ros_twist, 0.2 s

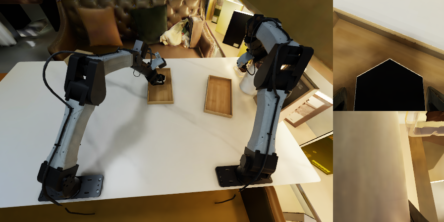R 507 -548 148, 11 -73 -68, 99 11 5, 25. L 526 -12 31, 25 -62 -75, -92 -39 1, 80. Camera -77 -2 559, 57 -6 -82, -7 -100 2

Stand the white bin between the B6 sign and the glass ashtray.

right_twist: {linear: {x: 0.000, y: 0.000, z: 0.000}, angular: {x: 0.00, y: 0.00, z: 0.00}}
right_gripper: {position: 0.000}
left_twist: {linear: {x: 0.000, y: -0.001, z: 0.000}, angular: {x: 0.00, y: 0.00, z: 0.00}}
left_gripper: {position: 0.080}
